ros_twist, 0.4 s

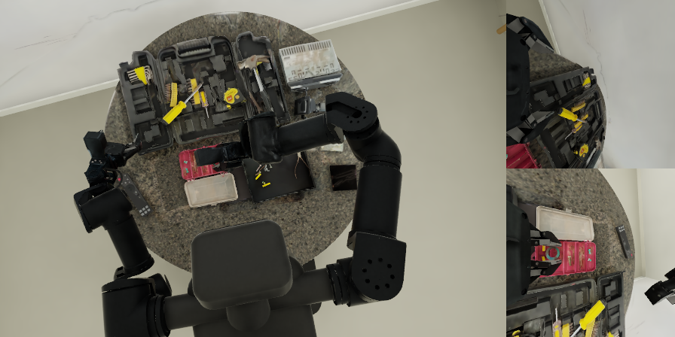R 320 53 90, 0 50 -87, 100 1 0, 30. L 460 324 144, 77 -24 -59, -28 -96 2, 107. Camera 194 -41 1270, 7 -2 -100, -18 -98 0

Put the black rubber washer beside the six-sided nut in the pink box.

right_twist: {linear: {x: 0.008, y: 0.019, z: -0.034}, angular: {x: 0.00, y: -0.01, z: 0.01}}
right_gripper: {position: 0.000}
left_twist: {linear: {x: 0.000, y: 0.000, z: 0.000}, angular: {x: 0.00, y: 0.00, z: 0.00}}
left_gripper: {position: 0.107}
